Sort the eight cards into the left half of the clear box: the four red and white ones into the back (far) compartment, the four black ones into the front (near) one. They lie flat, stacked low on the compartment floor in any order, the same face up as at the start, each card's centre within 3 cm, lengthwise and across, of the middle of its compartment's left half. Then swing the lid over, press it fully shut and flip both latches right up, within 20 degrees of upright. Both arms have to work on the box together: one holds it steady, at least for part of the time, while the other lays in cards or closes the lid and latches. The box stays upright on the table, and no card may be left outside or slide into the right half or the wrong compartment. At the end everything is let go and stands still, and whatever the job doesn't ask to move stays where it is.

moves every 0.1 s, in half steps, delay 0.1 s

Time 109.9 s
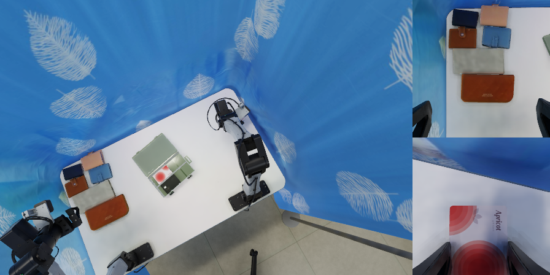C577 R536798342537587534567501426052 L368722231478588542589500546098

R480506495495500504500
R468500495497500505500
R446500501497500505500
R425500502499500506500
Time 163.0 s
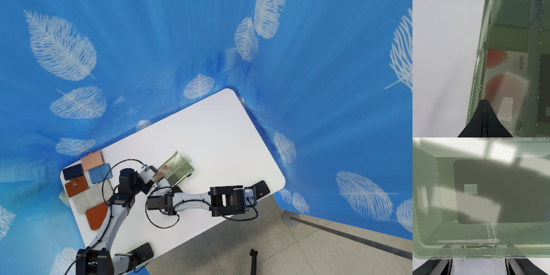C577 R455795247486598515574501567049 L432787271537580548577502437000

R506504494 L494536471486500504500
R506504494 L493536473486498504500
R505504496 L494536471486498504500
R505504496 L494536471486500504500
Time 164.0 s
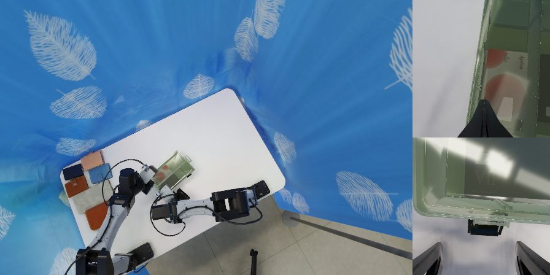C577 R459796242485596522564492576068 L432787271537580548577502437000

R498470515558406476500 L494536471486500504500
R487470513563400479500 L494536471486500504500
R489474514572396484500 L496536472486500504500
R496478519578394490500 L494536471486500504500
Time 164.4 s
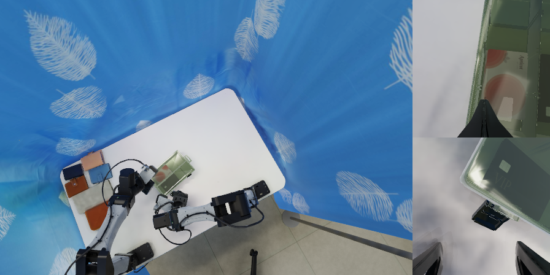C577 R459793243481590539522466591069 L432787271537580548577502437000

R509478524583394498500 L494536471486500504500
R511466525585394506500 L494536471486500504500
R518468525584404508500 L494536471486500504500
R523472523580412506500 L494536471486500504500
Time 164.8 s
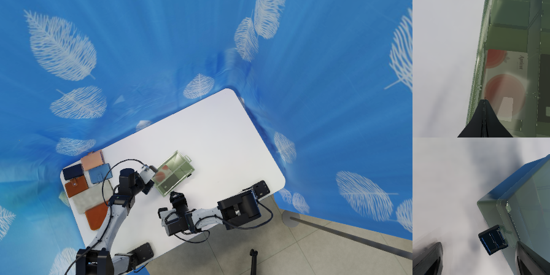C577 R455792243448571547482436575069 L432787271537580548577502437000

R518488525566432502500 L494536471486500504500
R514504527554450495500 L493536473486498504500
R502512536537470489500 L493536473486498504500
R492518544523484485500 L494536471486500504500
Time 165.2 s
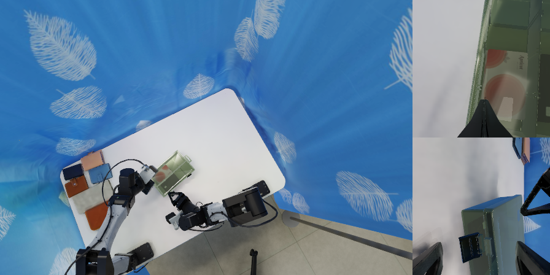C577 R454788245425551543470417546069 L432787271537580548577502437000

R488516540512492488500 L494536471486500504500
R483508532506494494500 L496536472486500504500
R485500517 L494536471486500504500
R491500507 L494536471486500504500
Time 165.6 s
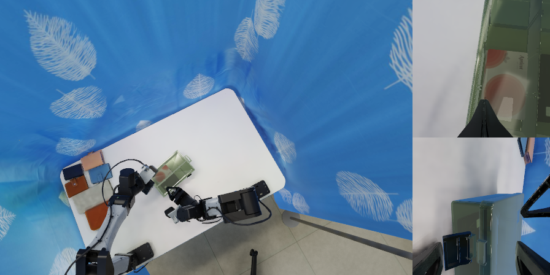C577 R452791252427552544463415538069 L432787271537580548577502437000

L494536471486500504500
L494536471486500504500
L494536471486500504500
L494536471486498504500
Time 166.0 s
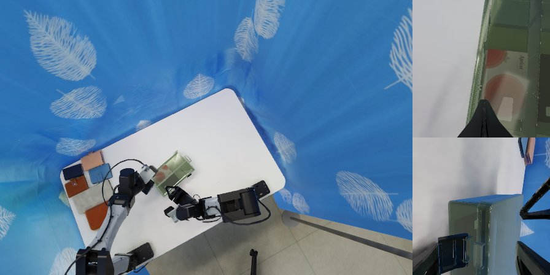C577 R451791252427552544462415537069 L432787271537580548577502437000

L493536473486500504500
L494536471486500504500
L496536472486500504500
L494536471486500504500
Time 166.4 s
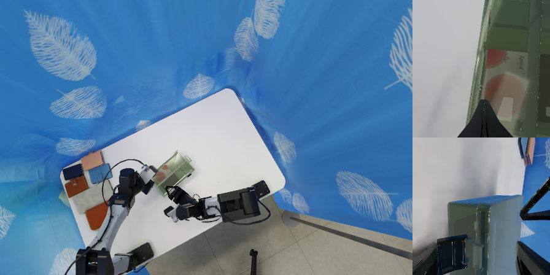C577 R451791252426552543462415537069 L432787271537580548577502437000

R501492503 L493536473486500504500
R498486503 L494536471486500504500
R498486503 L494536471486498504500
R499486502 L493536473486498504500
R499486502 L494536471486500504500
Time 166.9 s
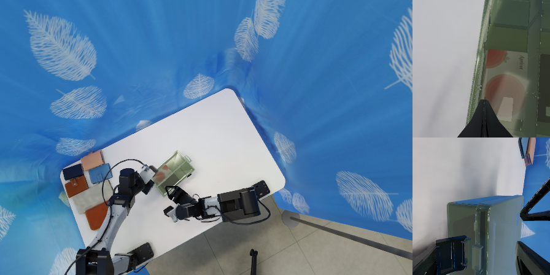C577 R451791252426552543462415538069 L432787271537580548577502437000

R499486502 L496536472486500504500
R499486502 L496536472486500504500
R499486502 L494536471486500504500
R499486502 L494536471486500504500
R497488501 L496536472486500504500
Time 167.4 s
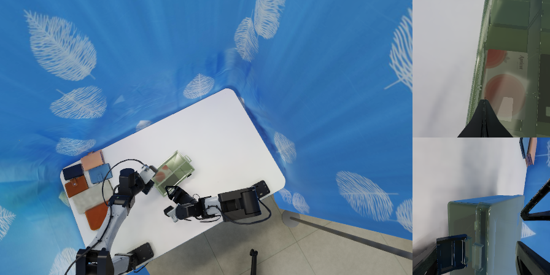C577 R451790252427553543461416538069 L432787271537580548577502437000

R497490501 L494536471486500504500
R500494500 L494536471486500504500
R500494500 L494536471486500504500
R499494502 L494536471486500504500
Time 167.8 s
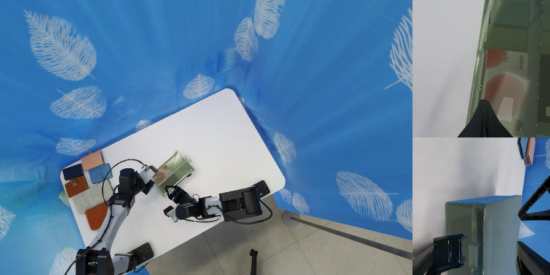C577 R451790252426553542462416538069 L432787271537580548577502437000

R499496502 L493536473486500504500
R499496502 L493536473486498504500
R499496502 L493536473486498504500
R499496502 L494536471486500504500
R499496502 L494536471486500504500
R499496502 L496536472486500504500
L494536471486500504500
L494536471486500504500
L494536471486500504500
R502488497 L494536471486498504500
R506480494 L493536473486498504500
R508474491 L494536471486500504500
R511474490 L495536469486500504500
